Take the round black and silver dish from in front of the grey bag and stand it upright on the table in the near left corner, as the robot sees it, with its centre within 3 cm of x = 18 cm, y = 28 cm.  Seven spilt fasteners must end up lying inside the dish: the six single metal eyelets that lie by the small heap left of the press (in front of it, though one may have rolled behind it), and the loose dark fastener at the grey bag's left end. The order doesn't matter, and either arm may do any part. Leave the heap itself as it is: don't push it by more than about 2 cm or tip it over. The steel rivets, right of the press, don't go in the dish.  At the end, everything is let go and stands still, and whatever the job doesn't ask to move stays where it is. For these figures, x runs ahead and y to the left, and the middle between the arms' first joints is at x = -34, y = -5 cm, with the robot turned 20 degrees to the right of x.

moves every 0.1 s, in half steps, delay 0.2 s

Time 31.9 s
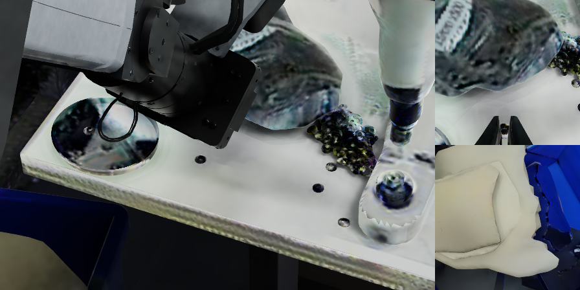C545 R593610289532588535573500432099 L496673432535578551581502441008

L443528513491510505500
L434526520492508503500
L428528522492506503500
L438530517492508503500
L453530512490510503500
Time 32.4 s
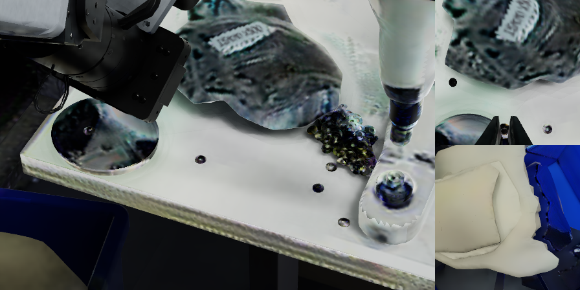C545 R593610289532588535573500432099 L483674439535579551580503440008

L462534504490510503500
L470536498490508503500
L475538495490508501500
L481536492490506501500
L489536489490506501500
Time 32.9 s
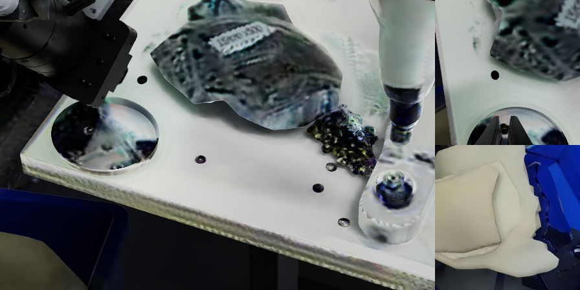C545 R593610289532588535573500432099 L474676444535579550579503439008

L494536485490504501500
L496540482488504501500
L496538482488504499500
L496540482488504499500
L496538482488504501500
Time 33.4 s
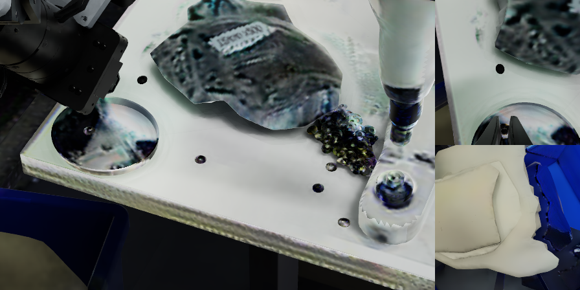C545 R593610289532588535573500432099 L472678444535580548579502439008

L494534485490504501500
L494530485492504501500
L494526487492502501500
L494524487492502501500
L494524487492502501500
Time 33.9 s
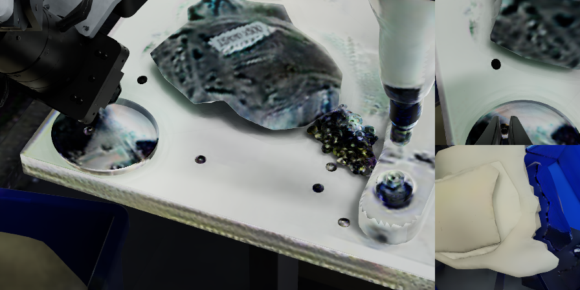C545 R593610289532588535573500432099 L473681444535581546578501438008

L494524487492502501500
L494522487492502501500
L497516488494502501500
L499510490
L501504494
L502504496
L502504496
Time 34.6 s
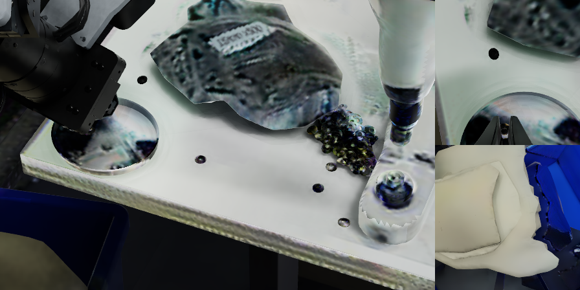C545 R593610289532588535573500432099 L472683443535583544578500437008

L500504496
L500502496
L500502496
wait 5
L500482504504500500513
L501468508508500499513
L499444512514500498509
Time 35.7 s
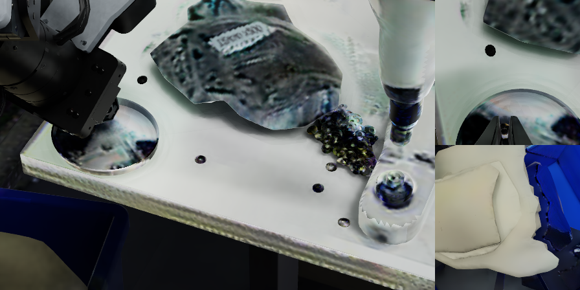C545 R593610289532588535573500432099 L472684442536583543578499437010

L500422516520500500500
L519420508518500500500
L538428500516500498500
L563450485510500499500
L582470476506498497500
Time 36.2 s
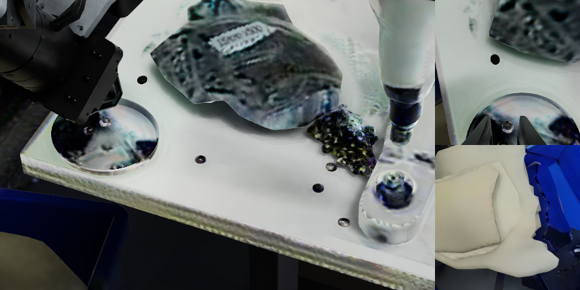C545 R593610289532588535573500432099 L472678443536581546578502437020

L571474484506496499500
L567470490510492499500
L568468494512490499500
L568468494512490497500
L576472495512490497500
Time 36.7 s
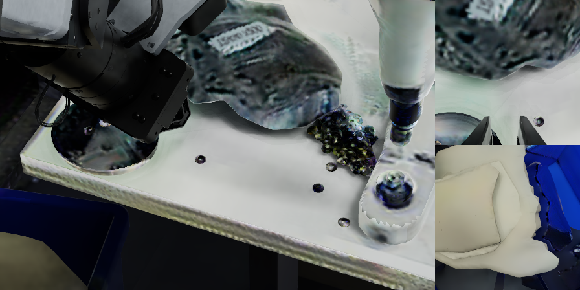C545 R593610289532588535573500432099 L487679435538582542575499434020

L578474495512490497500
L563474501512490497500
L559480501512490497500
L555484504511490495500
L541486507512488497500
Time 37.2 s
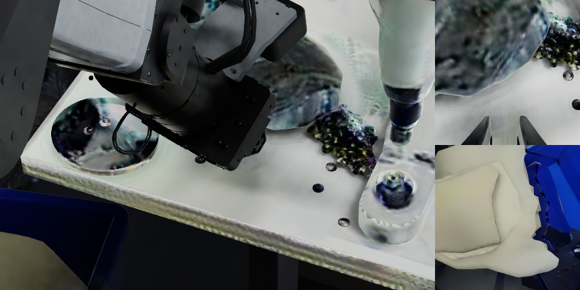C545 R593610289532588535573500432099 L502681429539582541575498434020

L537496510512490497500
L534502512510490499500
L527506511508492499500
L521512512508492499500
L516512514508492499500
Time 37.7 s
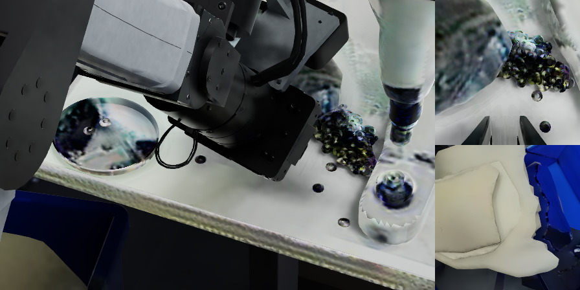C545 R593610289532588535573500432099 L509682428540581544576498435020

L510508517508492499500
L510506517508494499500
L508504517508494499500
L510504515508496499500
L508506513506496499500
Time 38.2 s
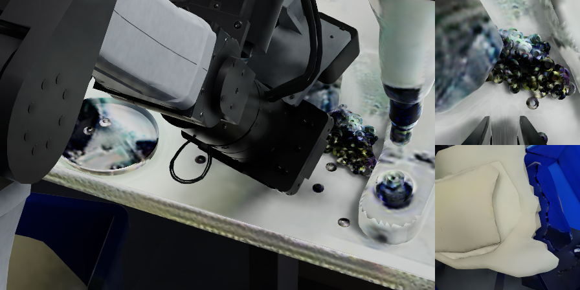C545 R593610289532588535573500432099 L511685428539581544577498436020

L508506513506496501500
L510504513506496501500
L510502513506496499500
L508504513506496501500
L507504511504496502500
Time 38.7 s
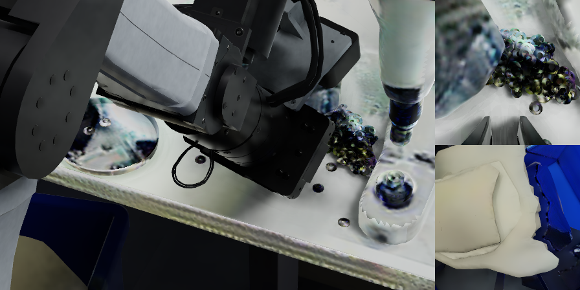C545 R593610289532588535573500432099 L512686429539580545577498436020

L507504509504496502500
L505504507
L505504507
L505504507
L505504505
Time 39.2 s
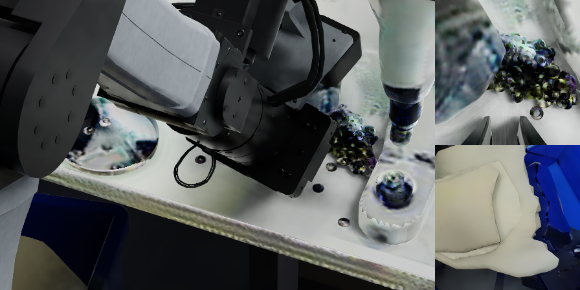C545 R593610289532588535573500432099 L512686429540579546577499436020

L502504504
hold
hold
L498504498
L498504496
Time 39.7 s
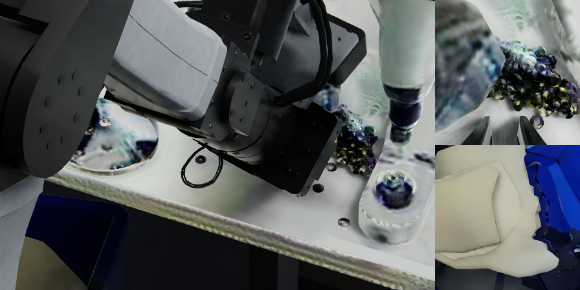C545 R593610289532588535573500432099 L513686430539579548578500437020

L498504496
L498504496
L498504496
L498504496
L498504496
L500480502502500498500
L503458506507500495500
L505434509513500492500
L508412513519500490500
L486410516515500492500
L466410518513500494500
L440430517506500501500
L419446517501502506500
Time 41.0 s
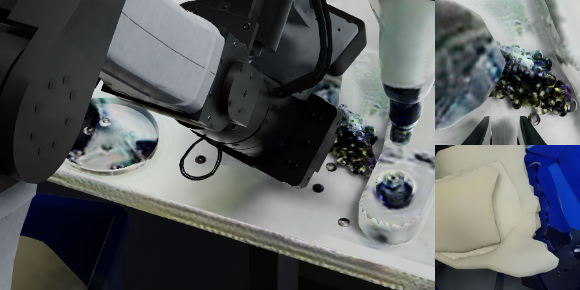C545 R593610289532588535573500432099 L512683430539578548578500437020

L437450515501504506500
L445452514502508504500
L453454514504510504500
L465452514508508499500
L472460517512508497500
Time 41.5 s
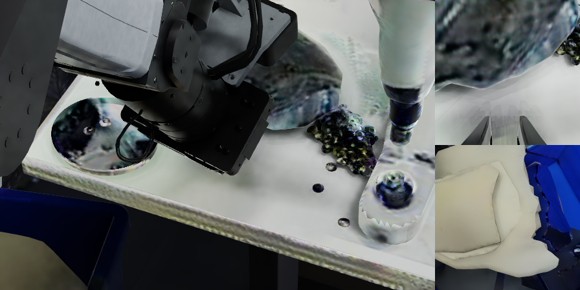C545 R593610289532588535573500432099 L498683430532585542580500440020

L482468518515508494500
L492466519515508494500
L496476515513506494500
L504484514509506495500
L505486511509506495500
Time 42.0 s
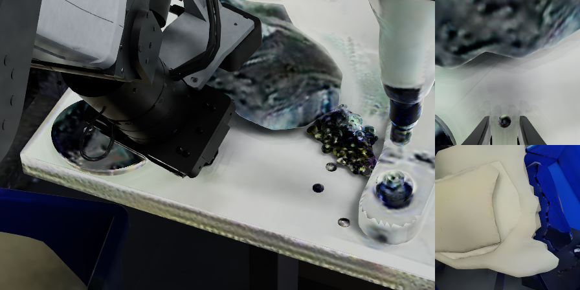C545 R593610289532588535573500432099 L491685430530587540580500439020

L503492512507506495500
L503494512507506495500
L503494512507506495500
L503492512507504495500
L503498510505504495500
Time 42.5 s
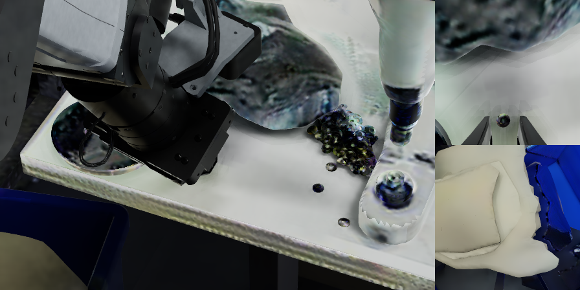C545 R593610289532588535573500432099 L491686430530587538579500439020

L501500508504504496500
L501502506504504498500
L500502504
L500502504
L500502504
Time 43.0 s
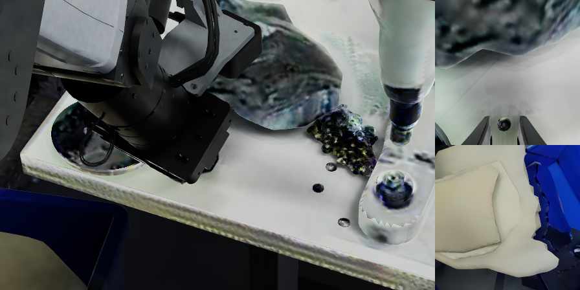C545 R593610289532588535573500432099 L491687430531587539579500438020

L500502504
L500502504
hold
hold
hold
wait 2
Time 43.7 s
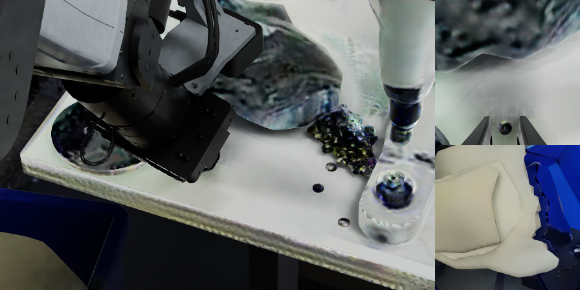C545 R593610289532588535573500432099 L491687431532586540578500438020

hold
L498502498
L498502496
L498504496498500500488
L498504496498500500488
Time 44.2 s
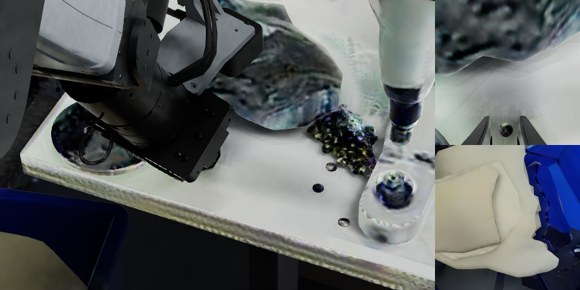C545 R593610289532588535573500432099 L492686431532586540578500437020

L500504496498500500491
L503504492
L503504492
L503502492
L502482498502500498500
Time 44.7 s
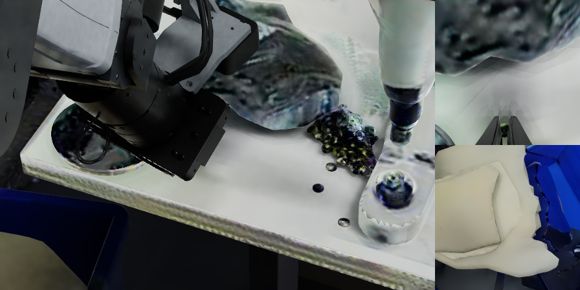C545 R593610289532588535573500432099 L491686432532586541578500437008

L502460504508500497500
L505440507514500496500
L505420511519500494500
L506420515519500494500
L507422525521500493500
L510428531521500493500
L510432531521500493500
L510432531521500493500
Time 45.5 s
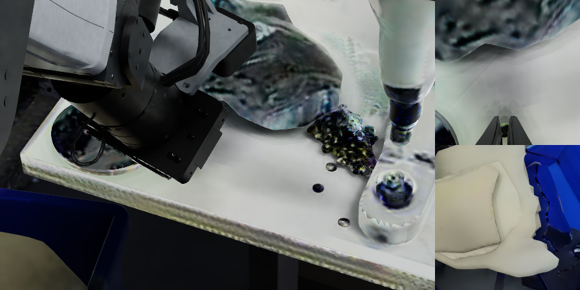C545 R593610289532588535573500432099 L490685429532586540578500437008

L510432531521500493500
L510438531519500494500
L509454527516500496500
L507472521512500497500
L504486514506500497500
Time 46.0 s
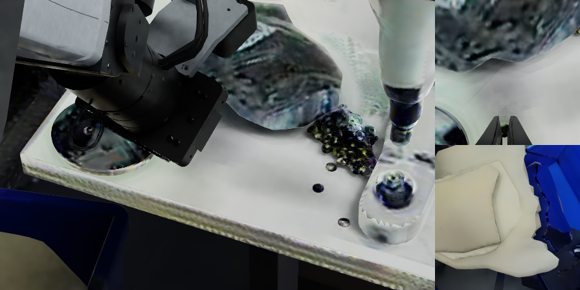C545 R593610289532588535573500432099 L491679431533583544578502437008

L501494508
L502496504
L502496504
hold
hold
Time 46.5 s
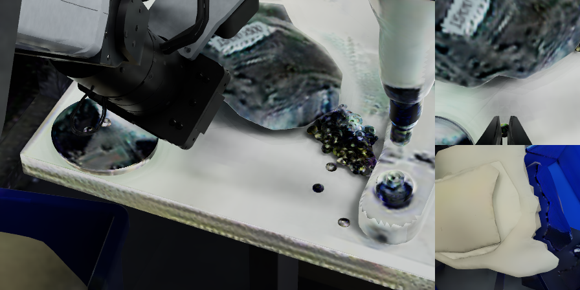C545 R593610289532588535573500432099 L491677433534581547578503437008

hold
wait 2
L476502503
L450500506
L425502511494500503500
L409504513493500505500
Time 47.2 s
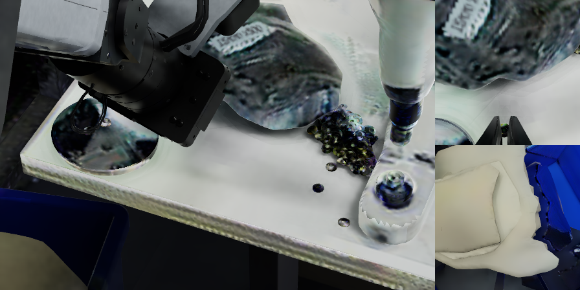C545 R593610289532588535573500432099 L490676434535581547578503437008

L432506506493502505500
L445520496489506505500
L454532487484508504500
L456536489484506504500
L458548489484504504500
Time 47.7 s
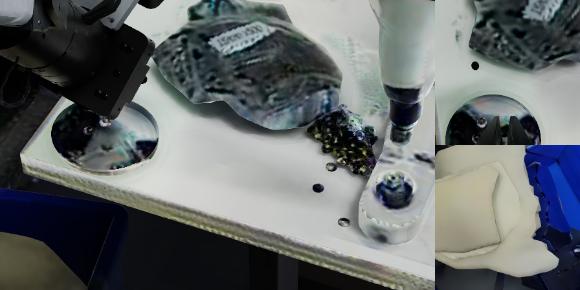C545 R593610289532588535573500432099 L477673438533581549579504439008

L468558484484504504500
L476558483484504502500
L484550484486504502500
L488548483486502500500
L494548483484502500500
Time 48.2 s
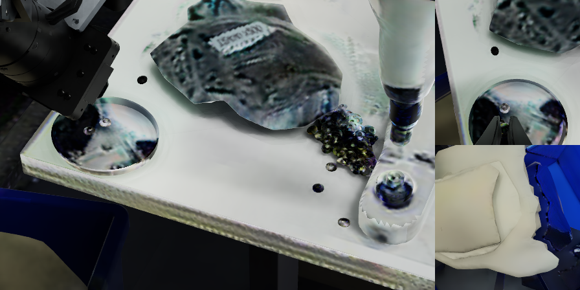C545 R593610289532588535573500432099 L470675439532582547579504438008

L496552480484502500500
L494552483484502500500
L494550481484502500500
L494550481484502500500
L494544483486500502500
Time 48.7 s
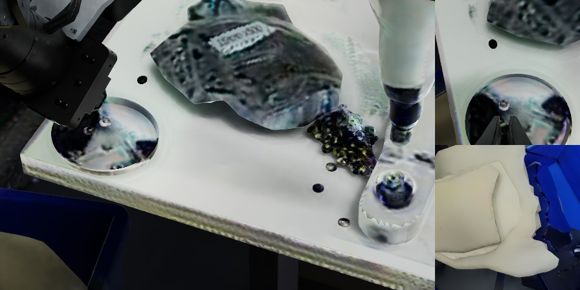C545 R593610289532588535573500432099 L470678439533583545578503437008

L492540483486500502500
L492536485488500501500
L492536485488500501500
L492536485488500501500
L492536485488500501500
L494532485488500501500
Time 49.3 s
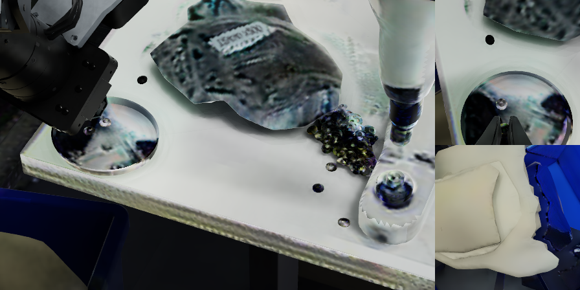C545 R593610289532588535573500432099 L470679438533584544578502437008

L495520489492500501500
L497508494
hold
hold
hold
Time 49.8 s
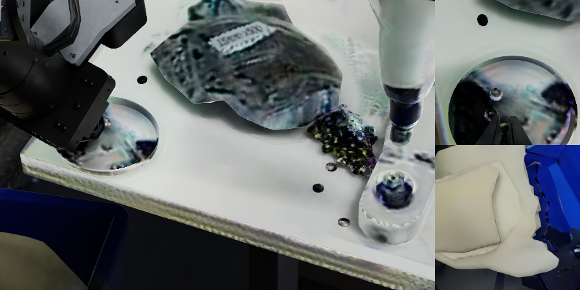C545 R593610289532588535573500432099 L469683436533586539578499437008

L500484504504500500513
L499468508508500499513
L499446512514500500509
L500424516520500500500
L523422509520500500500
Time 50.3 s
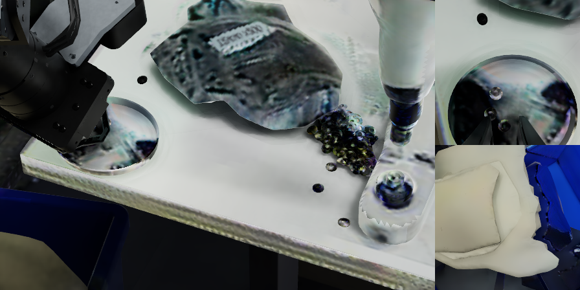C545 R593610289532588535573500432099 L469683436533586539578499437019

L546430499516500498500
L571452486510502497500
L590476473504500496500
L585486470500498496500
L581486472501496494500
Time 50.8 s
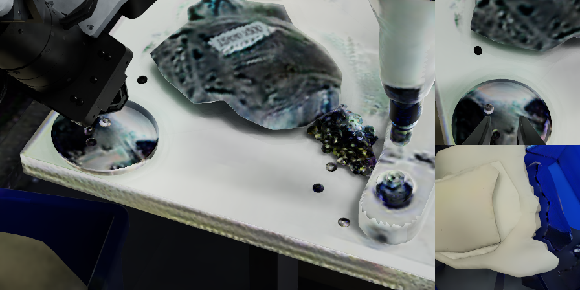C545 R593610289532588535573500432099 L476675436534583543576502435020

L578480479503494494500
L582480478503494492500
L561478487505494493500
L563480487505494493500
L567486484505492493500
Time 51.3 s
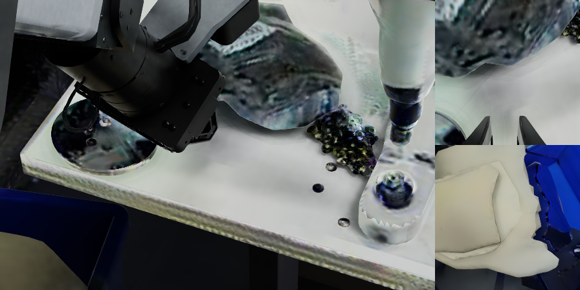C545 R593610289532588535573500432099 L493678430538585538574497432020

L570488482503492494500
L580494477503494494500
L574500479504494496500
L551500490505492495500
L539512491504492498500
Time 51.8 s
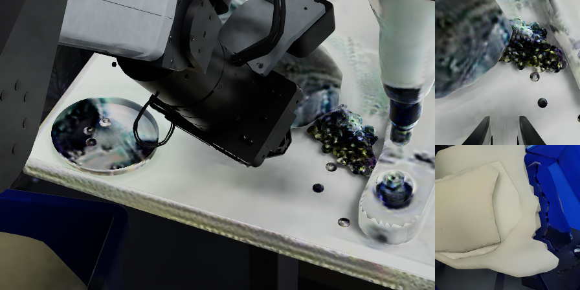C545 R593610289532588535573500432099 L507677425540584537573495432020

L531524492502492500500
L522526495502492500500
L511532493498492502500
L503530494498494502500
L500526496498494502500
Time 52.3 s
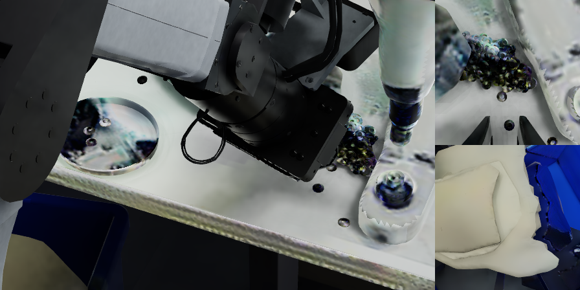C545 R593610289532588535573500432099 L515679423541583538573495432020

L500526496
L499524494498496502500
L499524494
L499522494498496502500
L499522494498496502500
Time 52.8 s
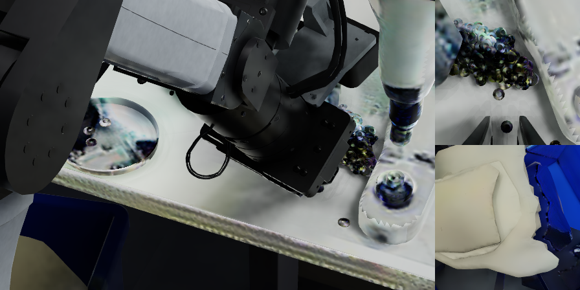C545 R593610289532588535573500432099 L515683423539585536574494433020

L499522494
L499520494498496502500
L501514494
L501510494
L502508496
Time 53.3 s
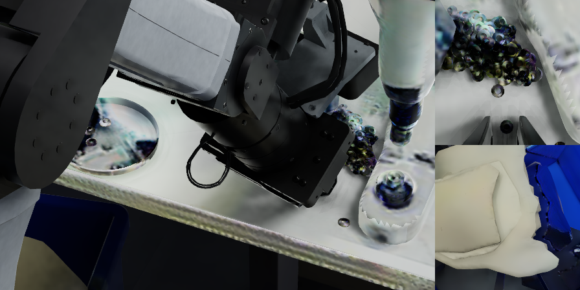C545 R593610289532588535573500432099 L514686422538586534574494433020

L500508496
L500508496
L502508496
L502506496
L499506494
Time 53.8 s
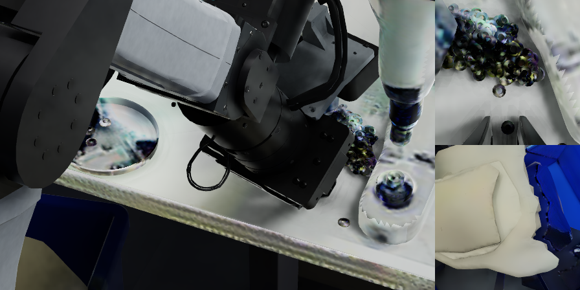C545 R593610289532588535573500432099 L514686423538585535575494434020

L497506494
L497506494
L497506492
L497506492
L497506492
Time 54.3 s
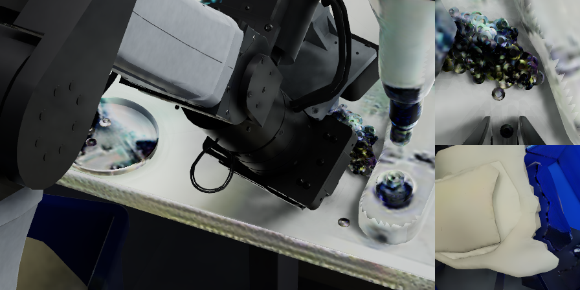C545 R593610289532588535573500432099 L515686423538585537575494435020

L497506492496500502489
L497506492496500502489
L497506492496500500491
L499506492
L499506492
L501506492
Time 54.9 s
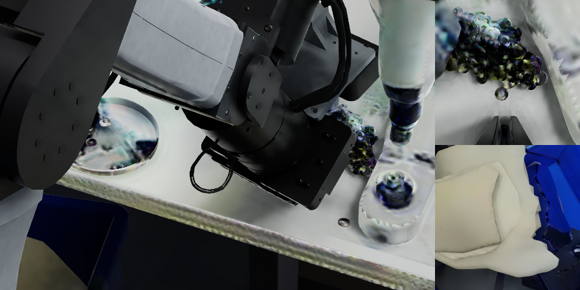C545 R593610289532588535573500432099 L514686423537585537576495435008

L502484496500502498500
L506462501505502495500
L509440507511502491500
L509420511517502490500
L510422519519500490500
L513424529521500490500
L516432534521500490500
L514440533519500490500
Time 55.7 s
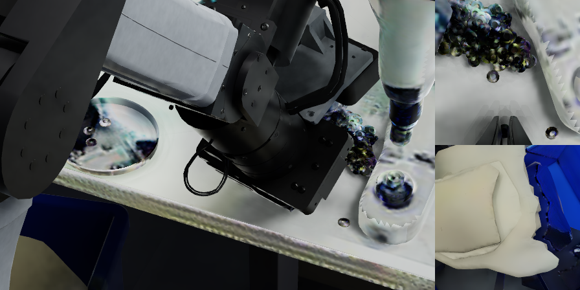C545 R593610289532588535573500432099 L514685420537586535575494435008

L516438534521500490500
L516438536521500490500
L516442534521500490500
L514452533517500490500
L511468525513500492500
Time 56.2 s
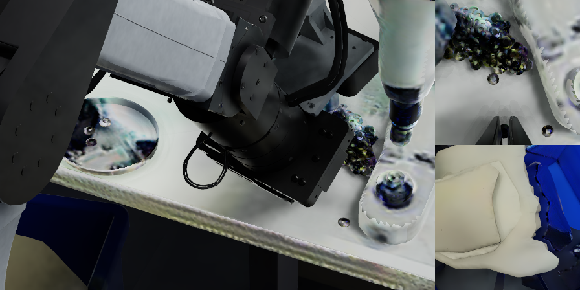C545 R593610289532588535573500432099 L514682420538585537575494434008

L508484515508500497500
L505494505
hold
hold
L496502500
